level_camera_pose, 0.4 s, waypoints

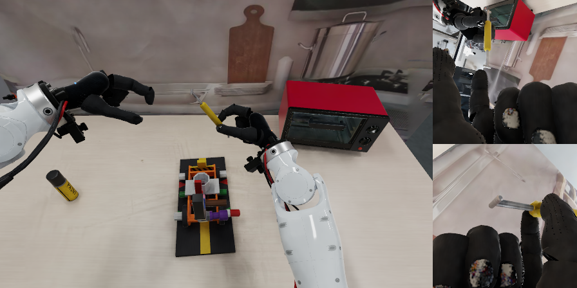R 1 383 436, -97 -23 2, -2 0 -100, 11, tips 2 -145 188, 7 -164 182, -4 -127 90, 6 -125 86, 10 -127 69. L -153 293 372, 83 51 -21, 36 -20 91, 28, tips -26 139 190, -22 172 183, -11 134 94, -1 132 79, 10 126 67. Camera 699, -1 73 68, 100 2 0
R500596359403477502498500400011t500500500i500500500m500500500r500500500l500500500 L462573343583551479536480591028t500500500i500500500m500500500r500500500l500500500

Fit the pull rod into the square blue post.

R500596359403477502498499400000 L484585359597524497504500600027
